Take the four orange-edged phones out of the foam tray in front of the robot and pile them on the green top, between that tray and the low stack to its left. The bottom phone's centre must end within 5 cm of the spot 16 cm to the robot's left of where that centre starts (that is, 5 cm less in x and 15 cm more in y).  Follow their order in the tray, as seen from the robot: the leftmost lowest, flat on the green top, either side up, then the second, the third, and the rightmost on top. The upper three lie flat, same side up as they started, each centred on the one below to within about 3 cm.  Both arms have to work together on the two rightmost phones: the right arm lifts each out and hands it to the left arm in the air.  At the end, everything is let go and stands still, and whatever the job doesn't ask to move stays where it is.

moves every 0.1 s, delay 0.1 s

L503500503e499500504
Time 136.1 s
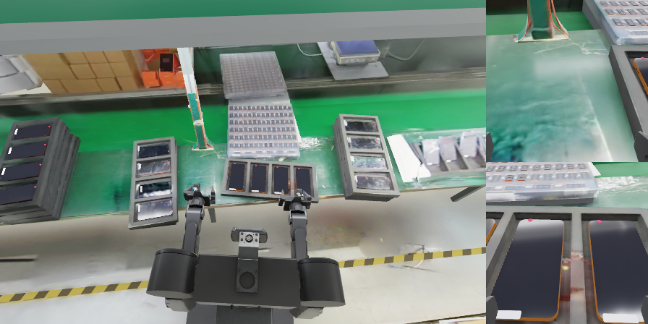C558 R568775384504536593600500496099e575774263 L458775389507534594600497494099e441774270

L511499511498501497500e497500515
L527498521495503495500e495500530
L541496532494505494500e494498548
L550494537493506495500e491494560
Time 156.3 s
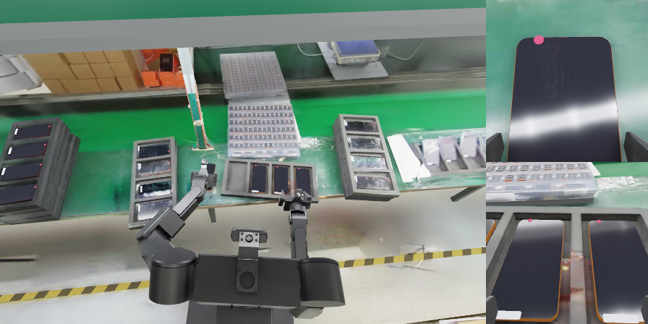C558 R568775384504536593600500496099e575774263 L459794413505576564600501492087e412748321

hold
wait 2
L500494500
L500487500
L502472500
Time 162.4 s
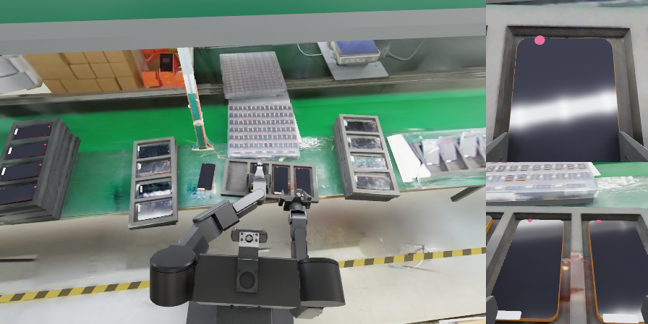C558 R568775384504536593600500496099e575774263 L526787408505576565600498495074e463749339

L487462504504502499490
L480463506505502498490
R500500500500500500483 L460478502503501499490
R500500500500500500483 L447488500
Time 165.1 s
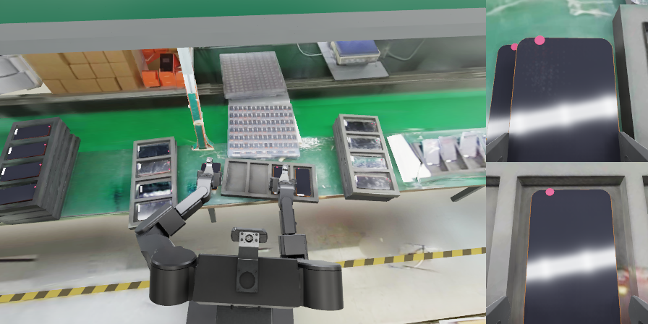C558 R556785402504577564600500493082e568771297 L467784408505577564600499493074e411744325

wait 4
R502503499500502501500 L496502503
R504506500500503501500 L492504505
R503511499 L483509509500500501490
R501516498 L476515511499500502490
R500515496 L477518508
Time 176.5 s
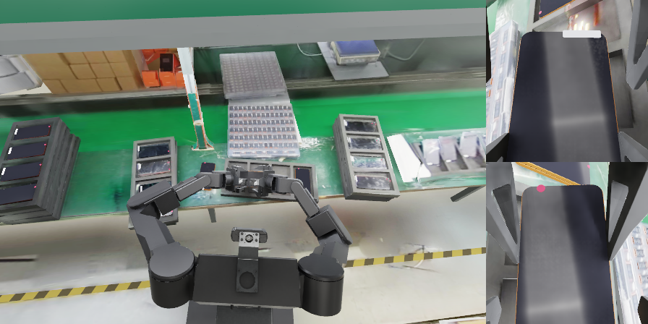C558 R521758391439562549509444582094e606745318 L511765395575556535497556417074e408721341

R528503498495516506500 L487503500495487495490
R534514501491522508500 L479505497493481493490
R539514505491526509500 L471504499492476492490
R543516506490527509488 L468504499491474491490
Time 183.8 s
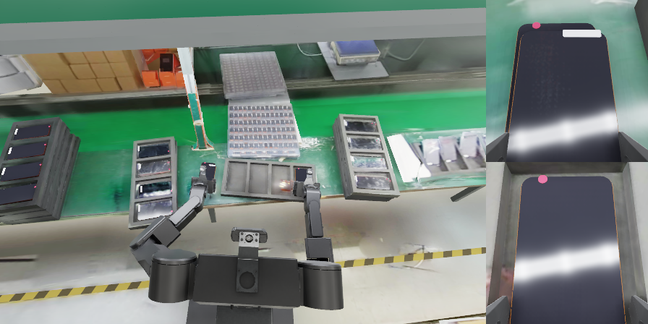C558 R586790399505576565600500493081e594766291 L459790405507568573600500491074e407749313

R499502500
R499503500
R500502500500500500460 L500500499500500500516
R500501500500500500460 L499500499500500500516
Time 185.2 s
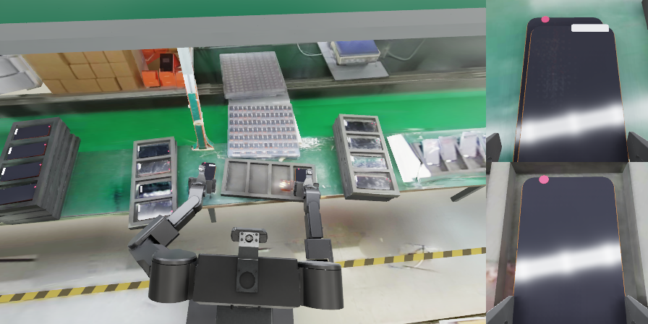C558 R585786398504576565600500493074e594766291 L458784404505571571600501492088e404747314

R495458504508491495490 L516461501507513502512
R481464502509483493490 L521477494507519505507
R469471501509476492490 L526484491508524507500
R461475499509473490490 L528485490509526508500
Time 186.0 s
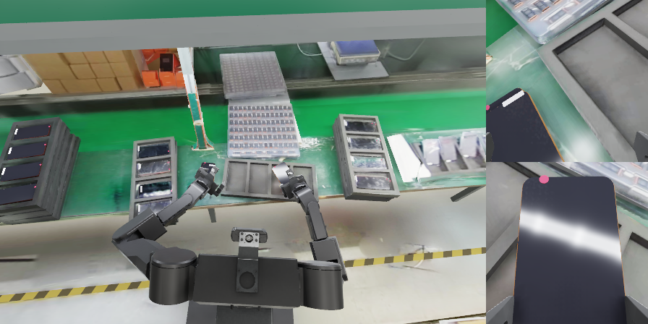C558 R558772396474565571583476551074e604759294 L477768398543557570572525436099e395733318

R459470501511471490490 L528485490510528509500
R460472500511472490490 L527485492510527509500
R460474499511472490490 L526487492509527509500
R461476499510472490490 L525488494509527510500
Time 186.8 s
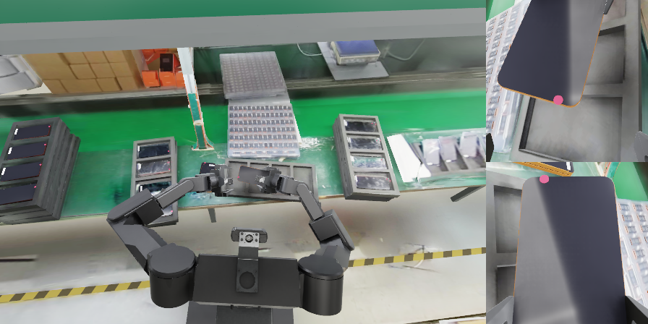C558 R524759393440562550514446583074e607745317 L496759390573556540503555417099e396719331

R482505502504490497490 L524504502502508501500
R489508503503495499490 L514505504501503501500
R495508502 L510504502
R499503502 L509501501
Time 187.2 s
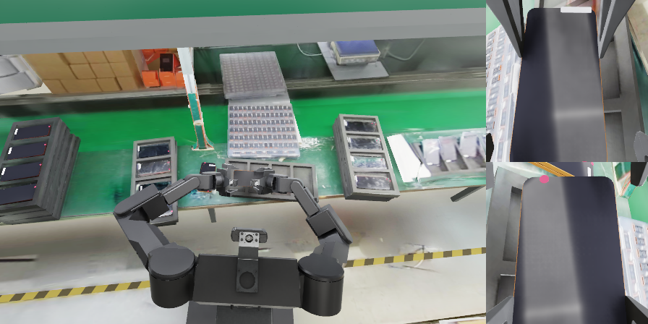C558 R520764394438563547504443582074e605743321 L501760390574556536498557418099e399718335

R498500501 L508499501
R498498501 L508500501
R498498501 L508500501
R498497501 L508500500
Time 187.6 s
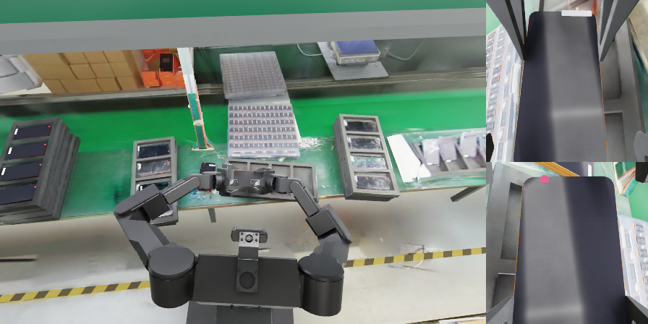C558 R520764394438563547504443582074e605743321 L501760391574556536498557418099e400719336

R498497500 L508500500
R498496500 L508500500
R498496500 L506499500
R498497501 L503499500
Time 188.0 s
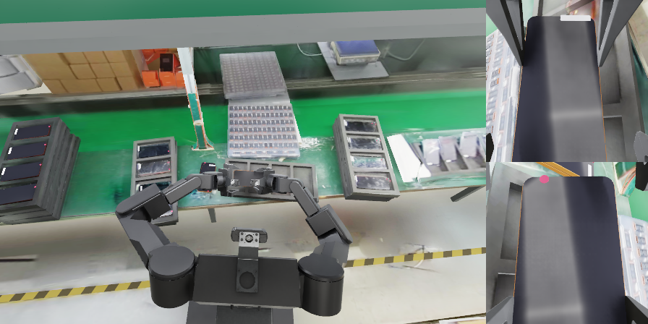C558 R520764394438563547504443582074e605743321 L503760390575556535497557418099e400719336

R498497501
R498497500
R498496500
R498496500
R498497501
R498497501
R498497501 L503502502
R498497500 L505504504
R498497500 L511508508500501499500
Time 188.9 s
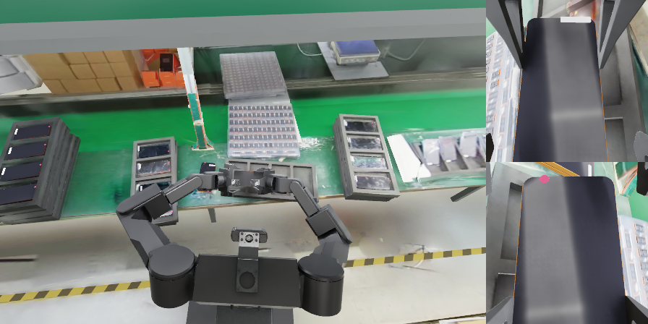C558 R520764394438563547504443582074e605743321 L504761391575556536497557418099e402720337

R498498500 L515511511
R499498501 L514511510
R499498500 L511508508
R499498500 L503504505
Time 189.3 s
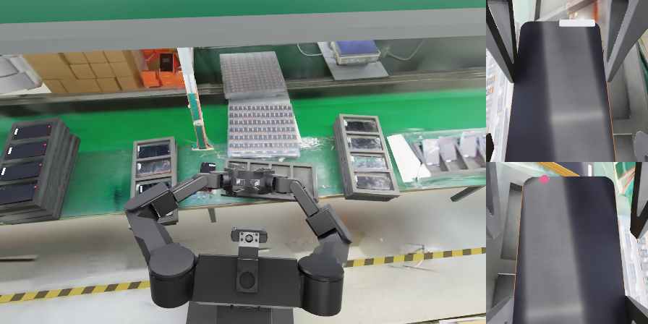C558 R520764394438563547504443582074e605743321 L509765394575556535496557418099e407722340

R498498500 L499502504
R499498500 L499500501
R499498500
R499498501
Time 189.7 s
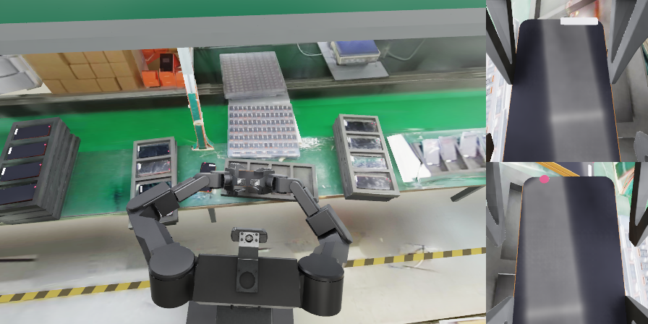C558 R520764394438563547504443582074e605743321 L509765394575556535496557418099e408722341

R499498501
R499498500
R498498500
R499498500
R498498500
R499498500
R499498501
R499498500
R499498500
R499498500
R499498501 L499500501500500499460
R499498501 L499500501500500499460
R499498500 L498501501500499500460
R498498500 L498501501500499500460
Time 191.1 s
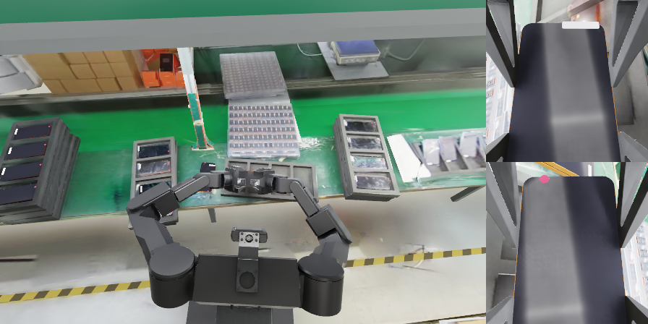C558 R520764394438563547504443582074e605743321 L510765394576555535496557418074e408722341

R498498500500500500523 L499501501500500500460
R499498500500500500523 L499501501500500500460
R498498500500499500521 L499501501
hold
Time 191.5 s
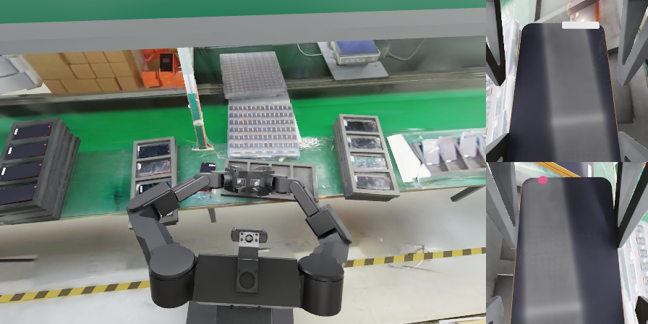C558 R520764394438563547504443582094e605743321 L510765394576555534496557418074e408722341

R499498500
R499498500
R499498500
R501493497
R503489494
R510482490500502502500 L498500500499498500490
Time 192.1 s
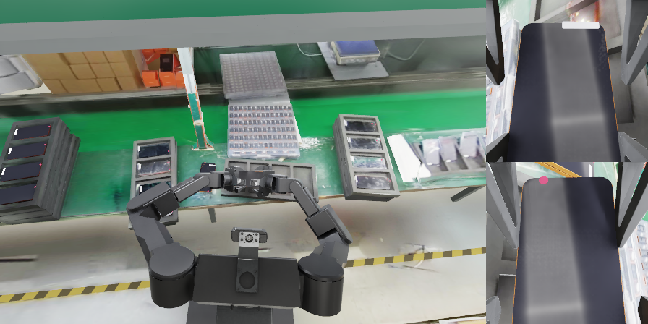C558 R520764393438563546504444583094e606744320 L510765394576555535496557418074e408722341

R517477487500504503500 L497501500499497499490
R525483491498510506500 L493502499497492497490
R533496496496516508500 L488503500495487495490
R537505498493521512500 L480505498492481493490
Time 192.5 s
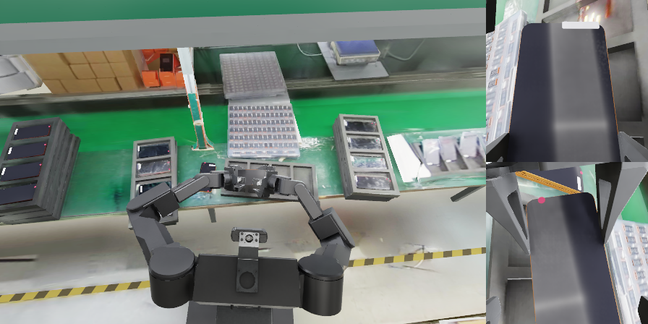C558 R524757390438558552520447583094e608747314 L507766397572555542507554416074e407724338

R539506497491523514500 L474505498491476492490
R542505499491525514500 L473503498492474491490
R542504499492525514500 L474502496491474490490
R540503498492524515500 L475502496491475490490
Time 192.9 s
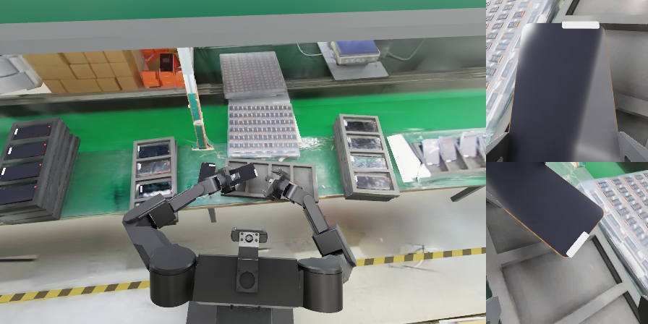C558 R538759390446552566559467574094e609754299 L496770399557555561545540420074e403732329

R537503497492524515500 L475500497491475490490
R535502498493524515500 L474501498491474490490
R528500497493522516500 L477501498492474490490
R520500497494517513500 L480501497492474489490
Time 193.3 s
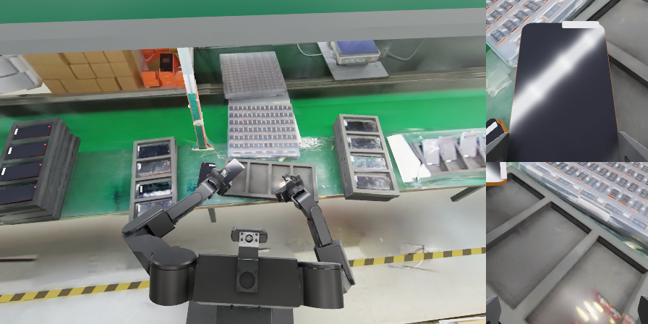C558 R554762389461551577586489550094e606760286 L480773401534560573578525443074e403739322

R518498499496514510500 L486500497492475488490
R511497499498508507500 L489501498492476488490
R505498498500503504500 L486502499492477489490
R503498498 L486506500494481491490
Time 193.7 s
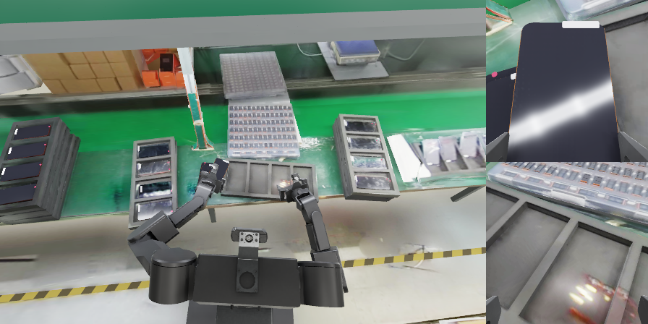C558 R558763389467551580592499539094e602763282 L471775402513566574597508476074e406746318

R502498499 L487510500495485493490
R501498499 L491514499496491495490
R501498499 L493514500498495497490
R501498499 L496511499498498498490
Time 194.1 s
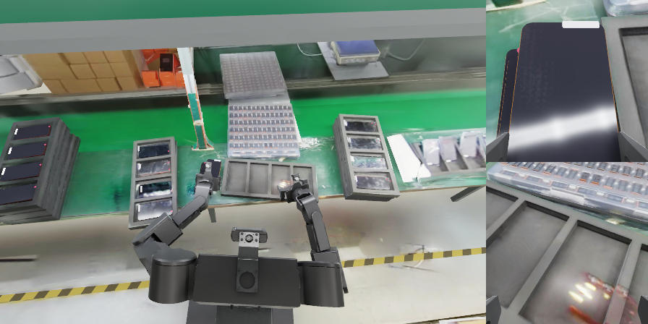C558 R558763389467551580592499539094e602763281 L466778402506568573599502490074e409749316

R501498499 L501506499
R501498499 L502502499
L503501499
L503501499
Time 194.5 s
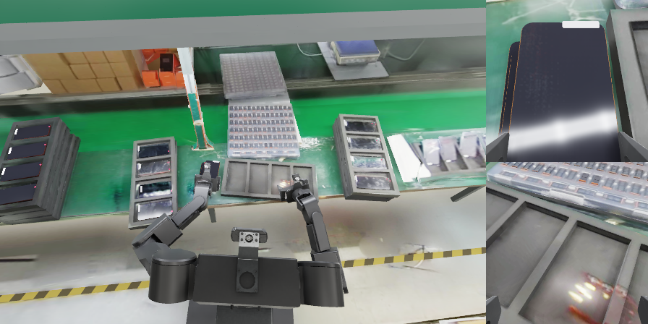C558 R559762388467550580592500538094e602763281 L465779402506569572600502490074e409749315

L503501499
L503501499
L503501499
L503501499
L502501499
hold
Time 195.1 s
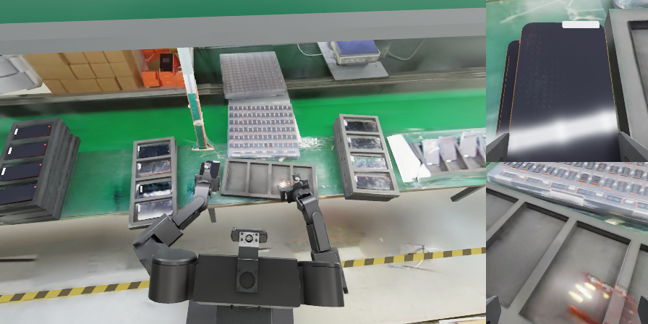C558 R559762388467550580592500538094e602763281 L465779402506569572600501491074e409750315

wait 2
L496502502
L492505505501499500490
L482510509
L476515511500498501490
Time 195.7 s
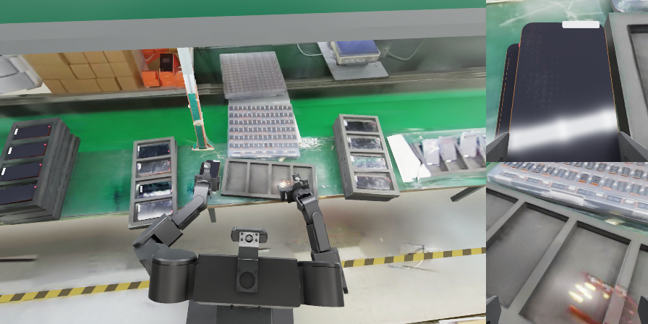C558 R559762388467550580592500538095e602763281 L465780404508568573599499490074e409750315

L477516509
L482517504
L488514501
L491511500
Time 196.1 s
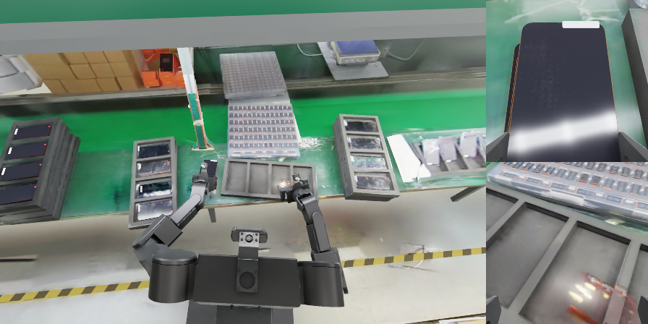C558 R559762388467550580592500538095e602763281 L461786406507568573600499491074e409750314

L494505500500499501516
L494502500500499501516
L494501500500500501515
L495502499
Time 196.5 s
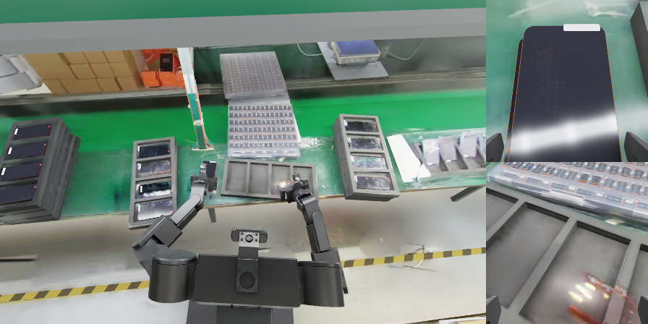C558 R559762388467550580592500538095e602763281 L460787407507567574600500491087e409750314

L495502499
L495503499
L495503499
L495496499
L494489499
L496476496
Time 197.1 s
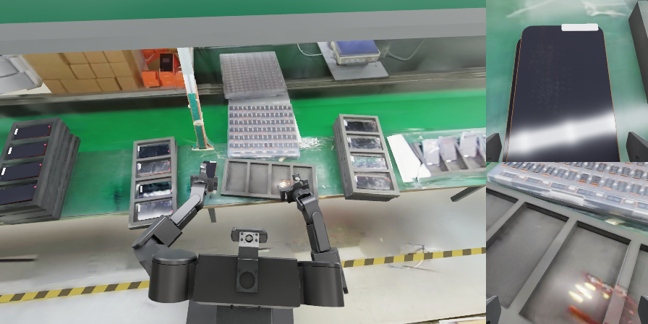C558 R559762388467550580592500538095e602763281 L460787406507569572600499491088e408750313

L497465492
L497463485503501501500
L499467479503501501500
L501476472
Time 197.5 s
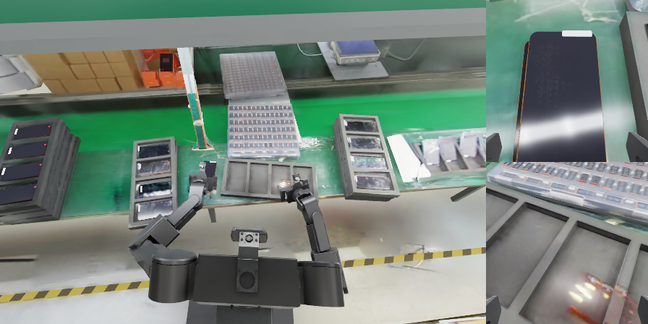C558 R559762388467550580592500538095e602763281 L460775401506568573600499493088e405748312

L502483469
L501490474
L500493483
L499497491
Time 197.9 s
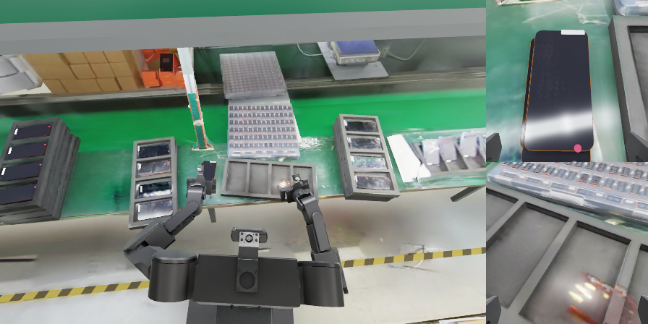C558 R559762388467550580592500538095e602763281 L461769394507567574600498493088e402747310

L498501493
L496503495
L496503495
L496503495
L496503495
L496503495
L496502495
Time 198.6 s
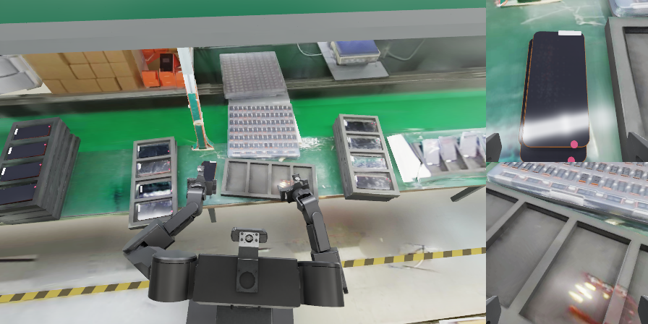C558 R559762388467550580592500538095e602763281 L461769393507567574600498492088e402747309

L497501497
hold
hold
hold
